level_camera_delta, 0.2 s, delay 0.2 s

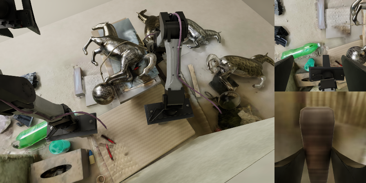R 118 909 584, -20 94 27, 85 3 53, 45. L -389 395 384, -9 88 46, 99 2 17, 87. Camera 946, 0 93 38, 100 0 0

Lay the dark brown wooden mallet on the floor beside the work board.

R497512508501501497455 L500500500
